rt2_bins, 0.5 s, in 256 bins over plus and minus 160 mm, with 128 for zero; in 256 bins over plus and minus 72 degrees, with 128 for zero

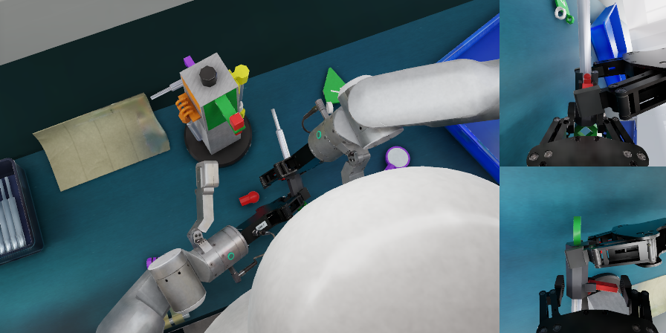R 292 -62 94, 5 40 -91, -7 91 40, 68. L 252 -70 74, 27 -91 -30, -28 -38 88, 24. Camera 86 84 1034, 25 -10 -96, -37 -93 0

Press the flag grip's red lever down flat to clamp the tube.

0 141 125 130 115 115 162 1 128 128 128 128 128 128 255
